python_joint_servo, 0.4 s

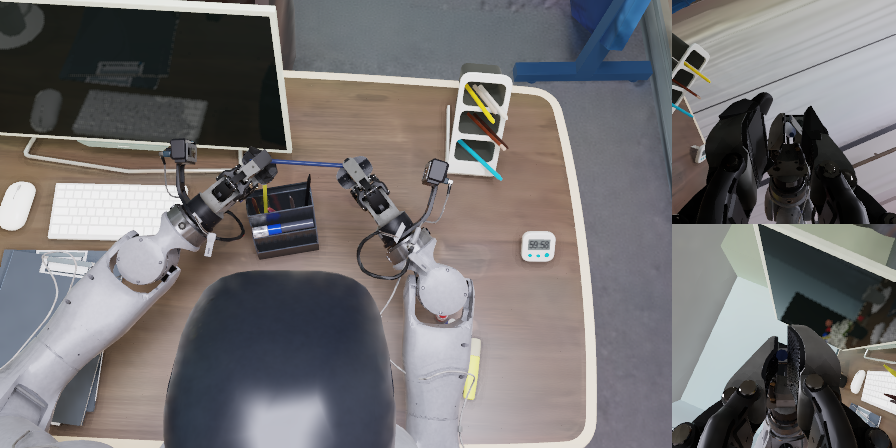R joints -81 -98 89 -108 -10 -4 40, 503 -55 365, 75 60 29, 37 -2 -93, 6. L joints 58 -47 -47 -98 -34 -22 -9, 508 81 364, 62 -74 26, -37 2 93, 20. Camera 52 -50 1263, 36 1 -93, 3 -100 0
right.servo_j([-1.411, -1.711, 1.560, -1.877, -0.169, -0.075, 0.692])
right.gripper.move(0.006)
left.servo_j([1.011, -0.825, -0.827, -1.710, -0.599, -0.389, -0.158])
left.gripper.move(0.020)

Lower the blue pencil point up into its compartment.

right.gripper.move(0.025)
left.servo_j([1.009, -0.826, -0.827, -1.710, -0.599, -0.388, -0.158])
left.gripper.move(0.000)
